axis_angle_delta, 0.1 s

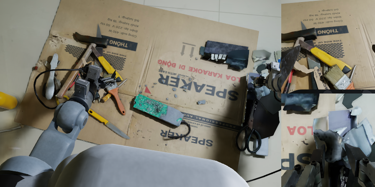R 475 -453 93, 26 0 -97, -2 -100 0, 33. L 415 212 201, 79 -12 -60, -16 -99 -2, 101. Camera 106 16 1176, 22 3 -97, 15 -99 0

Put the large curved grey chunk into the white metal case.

right position: 0.3 -1.7 -3.1; rotation: -0.28 -0.06 -0.96 1.7; gripper: 0.0
